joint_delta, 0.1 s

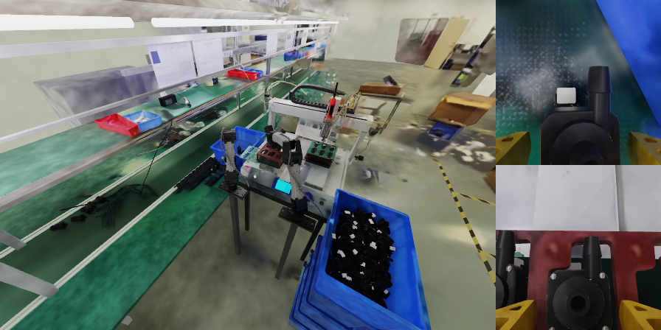R joints 46 127 113 -44 28 36, 437 107 297, 67 1 -75, 2 -100 0, 50. L joints 36 115 28 26 -5 -30, 253 435 61, 34 37 -86, 89 -42 17, 58. Camera -639 -262 1052, 66 38 -64, 50 -87 0

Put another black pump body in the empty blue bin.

R499498490505496495478 L500500500500500500469
